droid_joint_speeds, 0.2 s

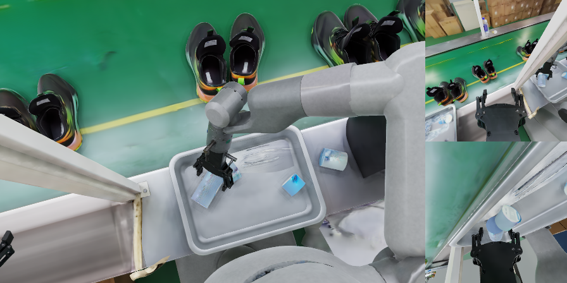R joints 103 14 -127 -91 -125 -8 -57, 281 20 43, -42 23 -88, -74 -65 18, 70. L joints 69 47 -106 -123 -55 58 -63, 262 422 340, 76 -30 -58, -38 -92 -3, 70. Camera 180 50 942, 21 -6 -98, -29 -96 0

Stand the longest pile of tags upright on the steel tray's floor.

[-0.02, 0.00, -0.01, 0.01, -0.01, 0.02, 0.01, 0.00, 0.00, 0.00, 0.00, 0.00, 0.00, 0.00, 0.00, 0.00]
